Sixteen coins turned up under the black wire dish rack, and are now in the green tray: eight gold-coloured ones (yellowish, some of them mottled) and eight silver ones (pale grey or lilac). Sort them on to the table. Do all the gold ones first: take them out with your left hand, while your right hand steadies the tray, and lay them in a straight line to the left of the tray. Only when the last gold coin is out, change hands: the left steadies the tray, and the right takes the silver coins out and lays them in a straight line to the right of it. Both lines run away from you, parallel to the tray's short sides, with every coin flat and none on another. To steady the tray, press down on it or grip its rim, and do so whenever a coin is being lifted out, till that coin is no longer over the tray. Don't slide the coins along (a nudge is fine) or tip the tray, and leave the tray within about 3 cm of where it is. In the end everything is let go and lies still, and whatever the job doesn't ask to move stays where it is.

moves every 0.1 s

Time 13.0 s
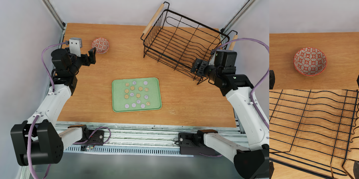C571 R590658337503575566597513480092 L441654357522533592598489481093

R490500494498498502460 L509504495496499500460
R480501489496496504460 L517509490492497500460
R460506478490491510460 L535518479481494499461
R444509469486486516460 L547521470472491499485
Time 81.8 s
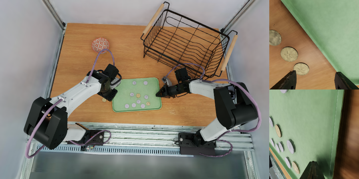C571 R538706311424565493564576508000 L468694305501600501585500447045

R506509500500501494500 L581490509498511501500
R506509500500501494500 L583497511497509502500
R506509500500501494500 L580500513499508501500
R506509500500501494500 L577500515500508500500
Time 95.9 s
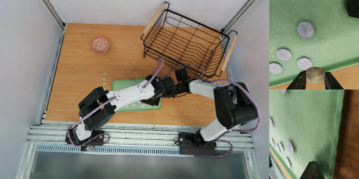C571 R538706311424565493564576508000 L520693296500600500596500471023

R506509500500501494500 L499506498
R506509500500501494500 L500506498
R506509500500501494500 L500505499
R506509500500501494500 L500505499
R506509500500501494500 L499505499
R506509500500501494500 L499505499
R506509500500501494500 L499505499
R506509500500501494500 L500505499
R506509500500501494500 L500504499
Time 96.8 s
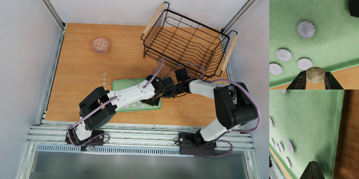C571 R538706311424565493564576508000 L520694296499600499596501471023

R506509500500501494500 L500502499
R506509500500501494500
R506509500500501494500
R506509500500501494500
R506509500500501494500 L481499496
R506509500500501494500 L462499492501501499500
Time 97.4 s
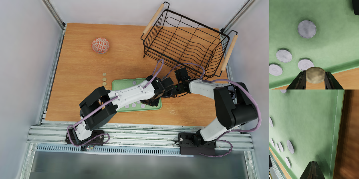C571 R538706311424565493564576508000 L517697295496600498596503471023

R506509500500501494500 L437496486501502499500
R506509500500501494500 L428484489503502495500
R506508500500501494500 L427479492505503493500
R506509500500501494500 L426482491505504493500
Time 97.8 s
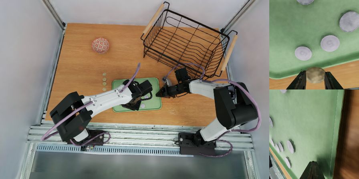C571 R538706311424565493564576508000 L492695289496600497596503471023

R506509500500501494500 L425489488503505495500
R506509500500501494500 L422493486502505497500
R506509500500501494500 L428503487502506497500
R506509500500501494500 L432513486502507499500
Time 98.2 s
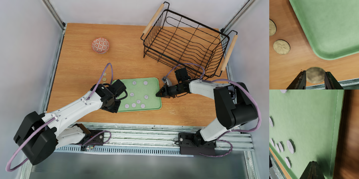C571 R538706311424565493564576508000 L467694286499600499596500471023

R506509500500501494500 L456525489500508500500
R506509500500501494500 L478531495501508500500
R506509500500501494500 L497525503502507499500
R506509500500501494500 L503519507503505498500
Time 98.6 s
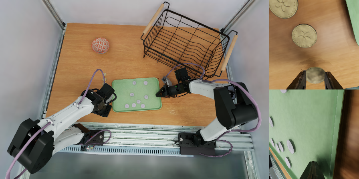C571 R538706311424565493564576508000 L457702282498600496594501467023

R506509500500501494500 L504511508504503498500
R506509500500501494500 L504508507503502498500
R506509500500501494500 L502505504
R506509500500501494500 L501503503
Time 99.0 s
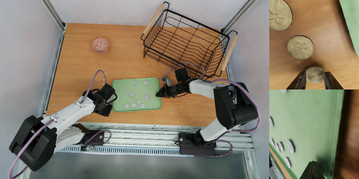C571 R538706311424565493564576508000 L458704284499600499594500465023

R506509500500501494500 L500502501
R506509500500501494500
R506509500500501494500 L500502500
R506509500500501494500
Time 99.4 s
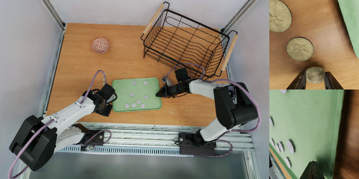C571 R538706311424565493564576508000 L459704284499600499594500465023

R506509500500501494500
R506509500500501494500
R506509500500501494500
R506509500500501494500
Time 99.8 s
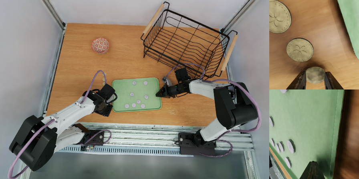C571 R538706311424565493564576508000 L459705284499600499594500465023

R506509500500501494500
R506509500500501494500
R506509500500501494500
R506509500500501494500 L499502500
R506509500500501494500 L499503500
R506509500500501494500 L500503500500500500515
R506509500500501494500 L500502501500500500515
R506509500500501494500 L501500501501500500512
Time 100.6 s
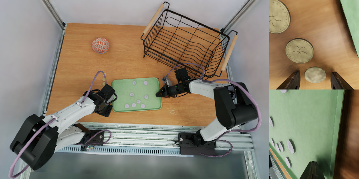C571 R538706311424565493564576508000 L458706284499600499593500464036

R506509500500501494500
R506509500500501494500
R506509500500501494500
R503500500500501494500
R500491500500501494500 L500498500
R498478500500501494500 L500484500
R496465500500501495500 L500470501
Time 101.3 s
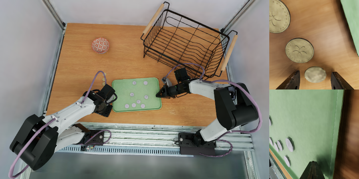C571 R538706309427568491567574506000 L458705283499600499593500464037

R495461503502501493540 L501464501499495490464
R493459510505501494540 L503464503498490481464
R490456517508500494535 L505466502496486474480
R491459516508501492507 L511465502494487470500
